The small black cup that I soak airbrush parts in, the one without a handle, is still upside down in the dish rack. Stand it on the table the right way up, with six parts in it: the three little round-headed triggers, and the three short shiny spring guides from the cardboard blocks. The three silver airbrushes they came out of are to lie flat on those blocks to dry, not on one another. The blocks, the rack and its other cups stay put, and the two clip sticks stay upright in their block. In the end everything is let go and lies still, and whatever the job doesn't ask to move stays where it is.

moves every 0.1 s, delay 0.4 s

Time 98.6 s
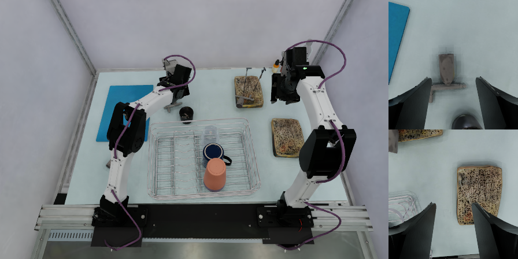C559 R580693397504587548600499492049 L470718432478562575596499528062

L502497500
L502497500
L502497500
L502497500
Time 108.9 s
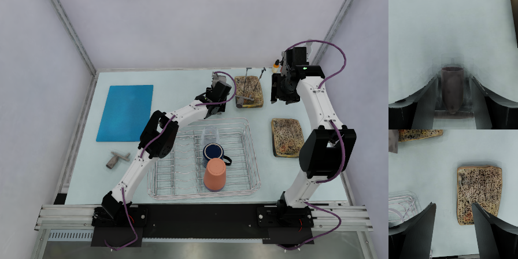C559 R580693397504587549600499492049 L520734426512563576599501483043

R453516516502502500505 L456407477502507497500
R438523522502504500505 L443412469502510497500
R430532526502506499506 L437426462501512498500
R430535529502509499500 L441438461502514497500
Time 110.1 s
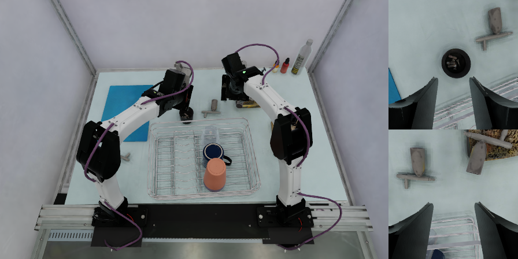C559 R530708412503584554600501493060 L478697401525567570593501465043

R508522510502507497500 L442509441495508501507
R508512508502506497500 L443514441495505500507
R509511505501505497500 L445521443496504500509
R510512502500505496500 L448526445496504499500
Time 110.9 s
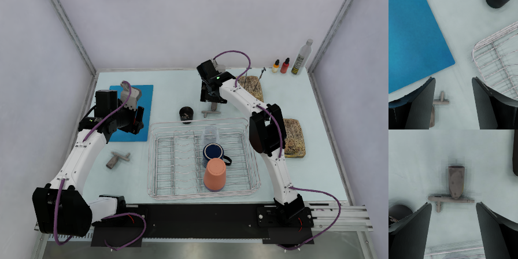C559 R517718418505582557599502488061 L437697374527570566592502460052

R506504500 L471535461499509497500
R504501499 L483539471500510496500
R503502499 L502535487500511496500
R502502498 L511526499502511496500
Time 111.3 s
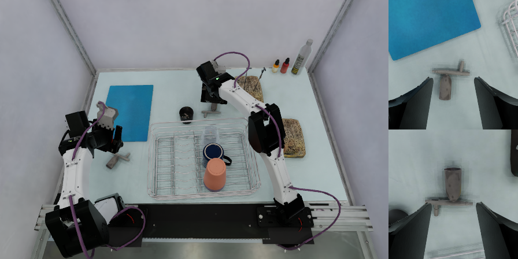C559 R518721419509582557599499485061 L416707359522573565594502466059

R501502498 L510509506506508498500
R500501498 L508500508506505498500
L509496505505504497500
L510495504504504496500
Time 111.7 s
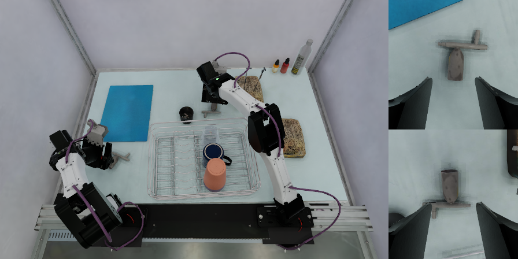C559 R519721419511581557599498483061 L407721349524577559593498464060

L511496502503504495500
L512497501503504495500
L510497500502503496500
L508498499501502497500
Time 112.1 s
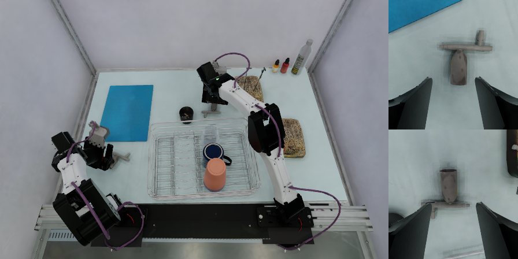C559 R520722419511582557599498483061 L406722351523576561593502463060

L506499499
L504500498
L503500498
L502501497
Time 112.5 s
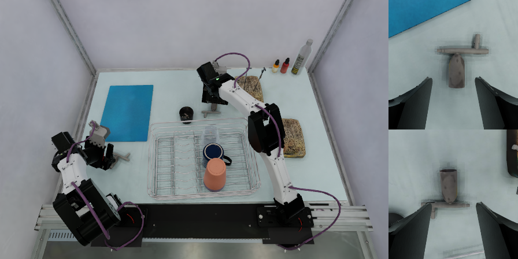C559 R520722419511582557599498483061 L408722351527573563592500461060

L501501498
L500501498
hold
hold
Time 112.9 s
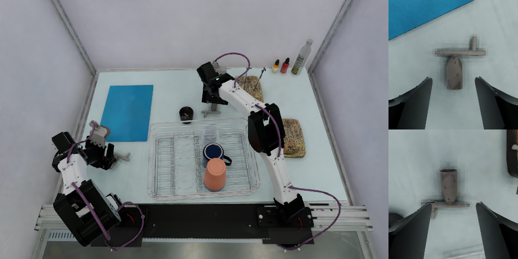C559 R520722419511582557599498483061 L409721351528572563591500460060

hold
hold
R499508506 L501509505500501500500
R498516513 L504517509
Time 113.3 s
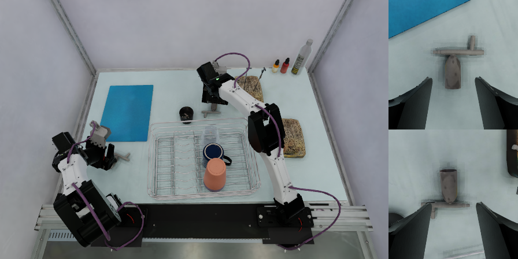C559 R520722419511582557599498483061 L409721351529573563591499460060

R497522517 L504523511500502500500
R496527520500501501500 L501524513
R496525517 L494520513502498502500
R495519514503500502500 L492517512503497503500
R494513513504500503500 L491514510503497503500
R495513511504500503500 L491513509503497503500
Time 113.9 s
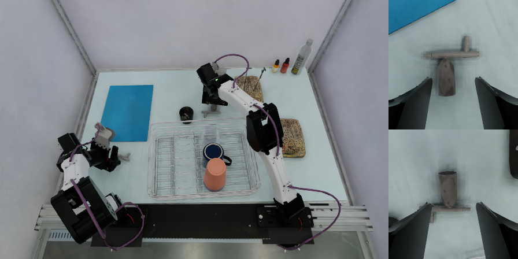C559 R520726420513583555598496483061 L413727351533573559590496456060

R497514507 L491508509503497503500
R498513505 L492504508502497503500
R498510505 L492500507502497503500
R498509505 L493500506501497502500
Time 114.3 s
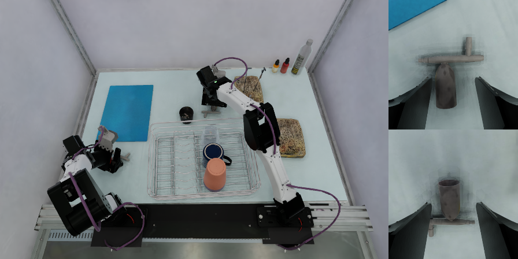C559 R519731423512582556598497482061 L413733352533573560589496455060

R498509504 L494500505501497502500
R499509503 L494500504500497502500
R499509503 L495501503
R500508501 L496501502
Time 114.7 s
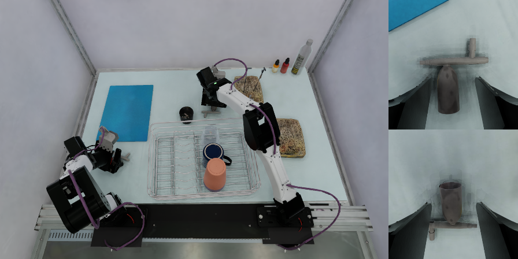C559 R519732423512582556598498482061 L412734353532573561589497455060

R500504501500500500460 L497501501500499501460
R500500500500500500460 L498501501500500500460
R500498501500500500464 L499500500500500500465
R500498500500500500487 L500500500500501500486
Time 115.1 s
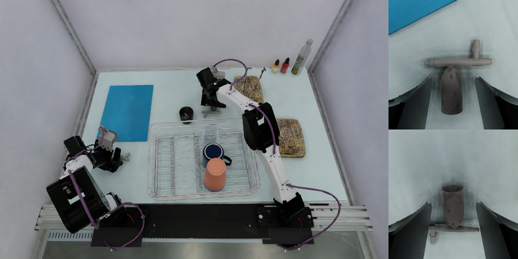C559 R519734424511582556598498482061 L411734354530573562590499457060

R500498500500500500487 L500500500500500500486
R500498500500500500487 L500500500500500500486
R500489500 L500491500
R500479500 L500481500
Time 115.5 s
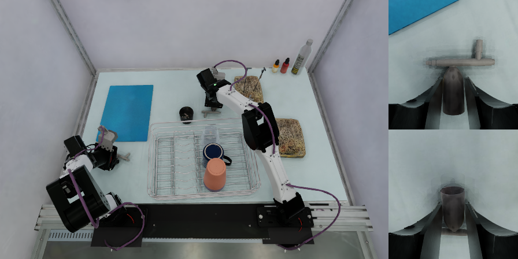C559 R519735424511582556598498482028 L411734354529573562591499458028

R500475500 L500477500
R499471502 L499473501
R499476502 L499478502
R499482501 L500486501
R500487501 L500490500
R499487502 L500491501
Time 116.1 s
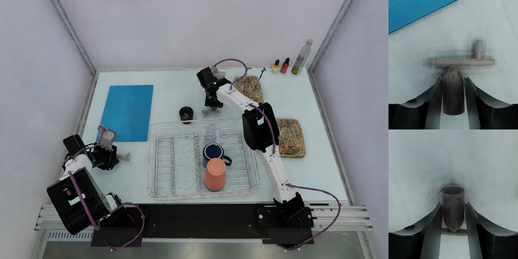C559 R519732424512582555598498482028 L411731354529573562591499458028

R508477500 L504477503502502500490
R517468497 L508464504502503501490
R534453491502501501490 L518442506503504501490
R548436485503502501490 L527431504501505500490
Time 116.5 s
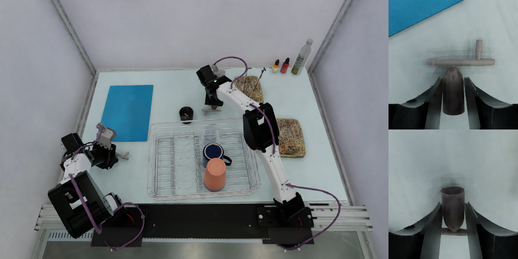C559 R519731423512583555598497482028 L411730353530574561591498458028

R556421482505502501490 L537426502499505498490
R559415480506501501490 L541427500496504497490
R562424476504500500490 L547434502494503497490
R564438472501499499490 L550439505493502497490
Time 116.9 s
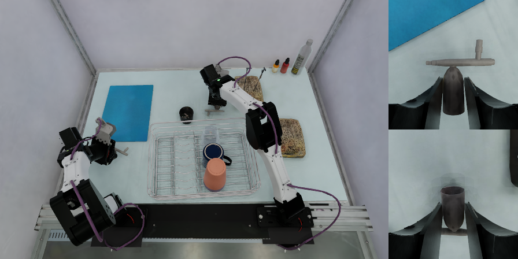C559 R525729422513584552598496480028 L413719356530572562589502454028

R569454468499500499490 L554448514494499497490
R572464465498500498490 L555455522494495498490
R574478464498502499490 L557468532494490499490
R573486465500503499490 L557474539496487499490
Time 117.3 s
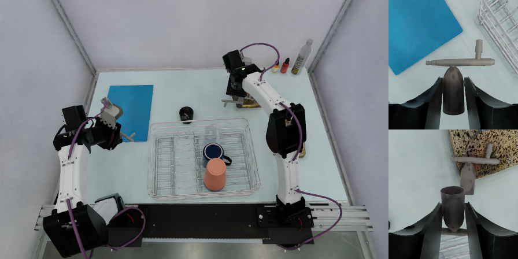C559 R544706418514581556597500475028 L427695360536570561584504445028

R570504467501503499490 L557484548498485500490
R566517472503503499490 L556489554501485499490
R561526479504502499490 L558492560504485499490
R559529484506502499490 L560494563507486498490
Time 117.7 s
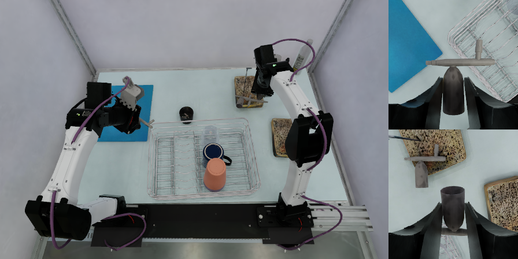C559 R568698409518583553595499468028 L447681367540573555580500440028

R549525492508502499490 L561497565508487498490
R541520496509501499490 L562500565509487497490
R526516503510498498490 L559508564508487497490
R516517507510496498490 L558514562508488497490
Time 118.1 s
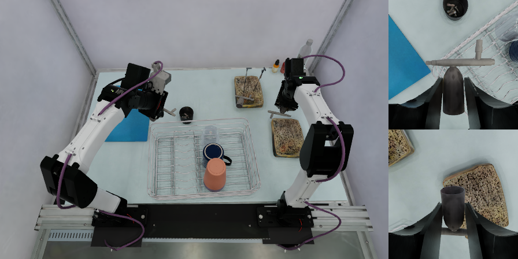C559 R591707397523586546591497459028 L467682380534578552584499446028

R507515508509496498490 L555523560508488497490
R502514509508496498490 L553529558508488497490
R500506510507496498490 L549533555508488497490
R500502508505497498490 L547533552508488496490
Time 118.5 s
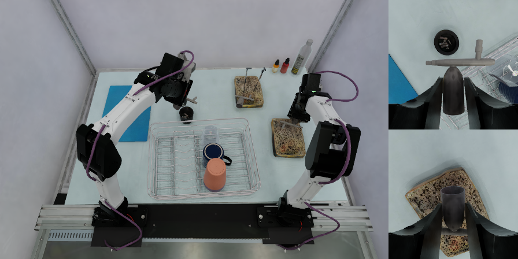C559 R605720392525586545589498454028 L488690399529578555588500453028

R500500506504497498490 L541532542508490496490
R499500504502497499490 L535531533508493496490
R499501502502497499490 L527529521508495497490
R499502501 L524525516509496496490
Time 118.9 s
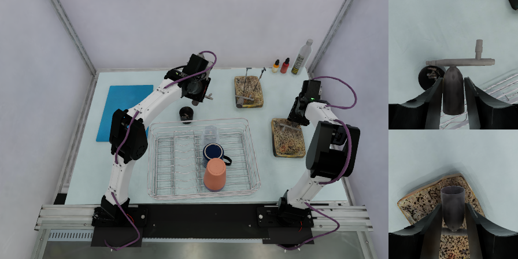C559 R606724393525584549589499455028 L502704411525579556591501459028

R499502501 L522520515509496496490
L520521513508496496490
R500498502 L517522512507497497490
R500498501 L513522510506497498490
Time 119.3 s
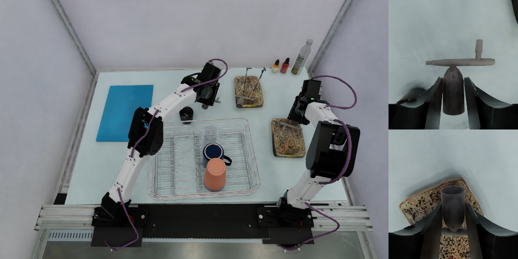C559 R606723394525582551590500456028 L511720418522579557593501463028

L509513509506497498490
L507503509506497498490
L505496509506497498490
L504494508506497498490
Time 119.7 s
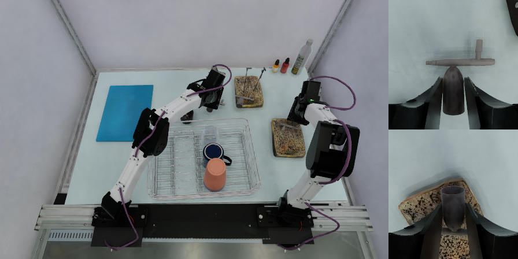C559 R606724395524582552591500458028 L516728419523577560593500464028

L503495507505497499490
L503496507505498499490
L503496505504498499490
L502497504503499499490
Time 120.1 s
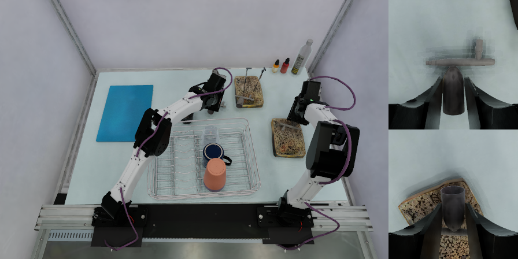C559 R606724395524582552591500458028 L517731420523576560593500464028

L501499502
hold
hold
hold
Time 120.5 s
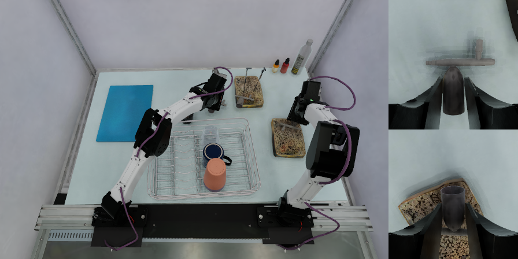C559 R606724395524582552591500458028 L518730421523574563594501466028

hold
hold
R500504500 L499504499
R500509499 L499509499
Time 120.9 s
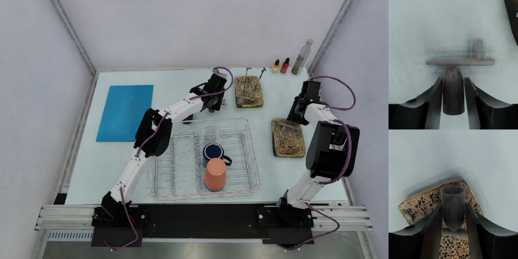C559 R606724395524582552591500458028 L518730422523573564594501466028

R500513499 L499513499
R500514501 L500512500
R501510504 L501507502
R501507506 L502503502
R501505506 L501502501
R501505505 L500502501
R501506503500501500517 L500502500500500500516
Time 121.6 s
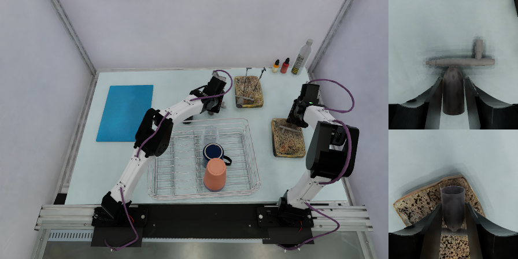C559 R605727393524582551591499458028 L517734421522574564594501466028

R501506503499501500517 L500502500500500500516
R501506503499501500515 L500502500499500500515
R500507501 L499503499
R500506500 L499503499
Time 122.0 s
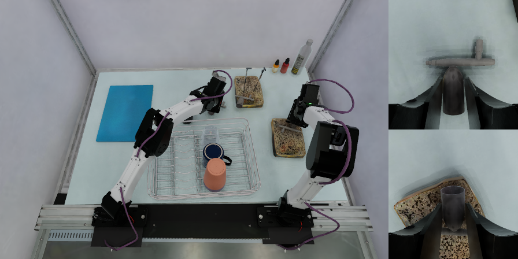C559 R606727393524582552591500458029 L518734421522573564594501466029

R500502501 L499503499
L499503499
R500487501 L499491498
R500476500 L499478497
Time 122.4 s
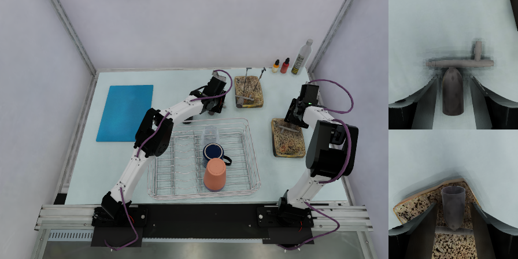C559 R606728394524582552591500458044 L518733421523573565594500466044

R500462500 L496462498
R499450499 L493451498
R485441501502499499500 L474443495499499500500
R471436501503498499500 L456433493499498499500
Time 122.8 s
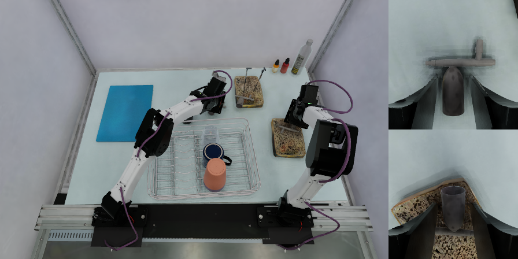C559 R606728394524582551591499458044 L518734421522574564594501466044

R447452504502497499500 L435434489498495499500
R428470506501496499500 L418442488497493499500
R421486506501497499500 L409458487495492499500
R422493507501499499500 L410473484493493500500
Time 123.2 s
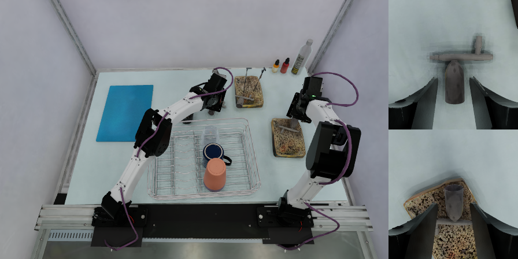C559 R605718396525582552591499457044 L516729419520576561594502466044

R427494511503501498500 L414483480492495501500
R429496515503503498500 L417484477492496501500
R428497514503503498500 L417481476492497501500
R429497514504503498500 L417477477493497501500
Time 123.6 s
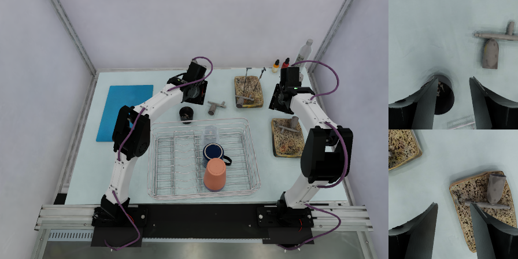C559 R582709400521580556594500466044 L493714416515578561597500476044

R430497514504503497500 L416477477493497501505
R430498514504503497500 L417480474492497501505
R431503514503504497512 L418484472491497501500
R432508512503505496512 L419486470490498501500
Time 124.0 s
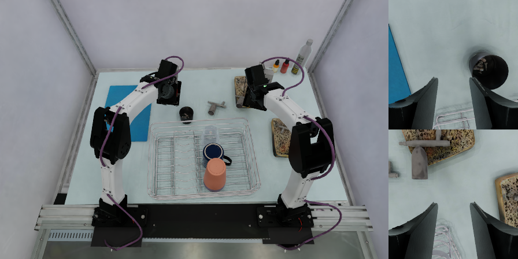C559 R556709405519578560595500470044 L466713412508584554599499486044

R448519511502506496515 L425487470491499501500
R462528511501507496507 L432487470491500501500
R486528508500506496505 L451486475493502500500
R501522508500506496500 L467485481496503500500
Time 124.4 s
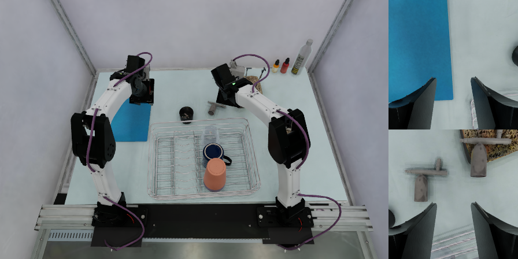C559 R527711412518574564596501472055 L436708407501588548600500499048

R508508505501505497500 L485483488499505499500
R507497505503504498500 L495484493501505499500
R507494505503503499500 L501485494501505499500
R506494504502502499500 L502484496502505499500
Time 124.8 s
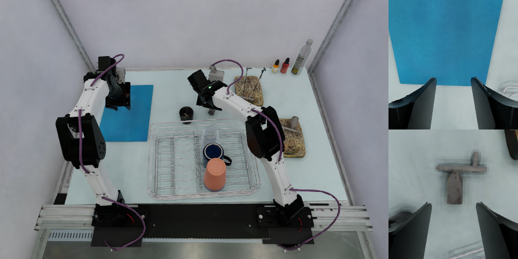C559 R515721414520574564596499471061 L417708401497592540600501505048

R506494503502502498500 L501484497503504499500
R507494502501502498500 L501485497503504499500
R507495502501502498500 L501486498503503499500
R506495502 L502488498502502499500
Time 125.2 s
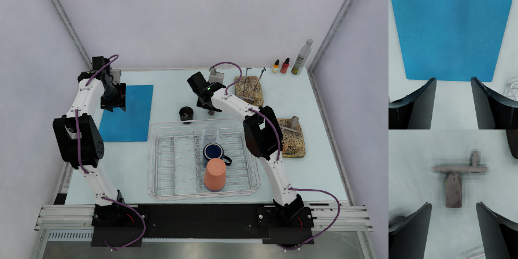C559 R515723415522574564595499469061 L414708400497592538600501504048

R504496501 L501492499
R502496500
R500498499 L499503499
R500500498 L499504499
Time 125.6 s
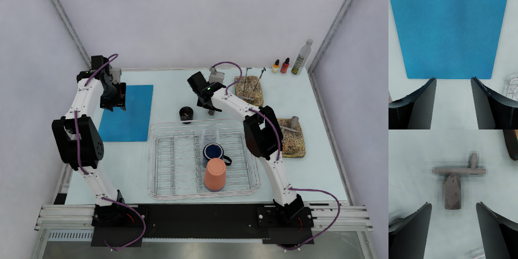C559 R516722415523573564595498468061 L415705399499592539600500501048

L499503500
L499503500
L499503500
L499503500
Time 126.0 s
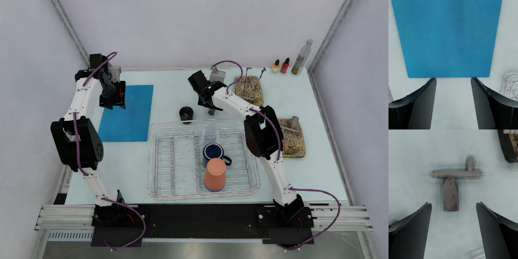C559 R517721416524573564594498467061 L415703399500591541600500500048

L499503500
L499503500
L499503500
L499503500
L499503500
L499503500
L500503500
L500503500
L500503500
R500508507 L500503500
R501516514500501500500 L500503500
R501522518 L500503500
R501527520 L500502500
R501527516 L500503500
R499522513 L500502500
R497517511502500502500
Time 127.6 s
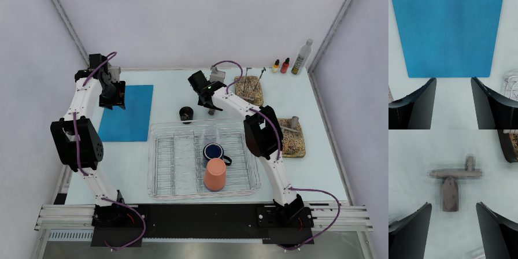C559 R517723417525573564594497467061 L415703399500591541600500500048

R498519508
R501520504
R502519502
R503516501
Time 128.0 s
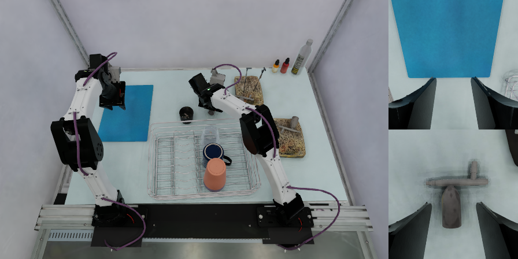C559 R518729420526573563594497465061 L415703399500592540600500500048

R502514501
R503515501
R503515501
R503514500
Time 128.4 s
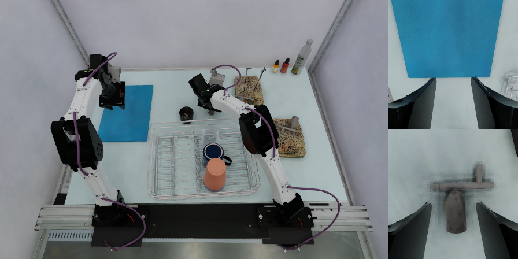C559 R517730421525572565594499465061 L415704399500592540600500500048

R502510499
R501504499499499500460
R499499500500499500460
R498498500500499501464
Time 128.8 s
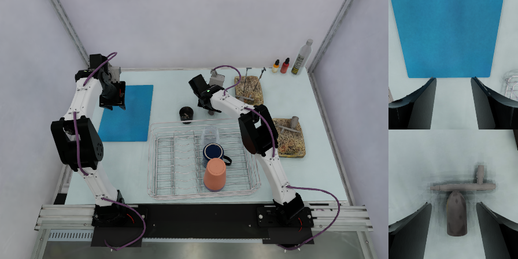C559 R517732421525572564594498465061 L415704399500592540600500500048

R498497500500499500487
R498497500500499500487
R498497500500499500487
R499488500
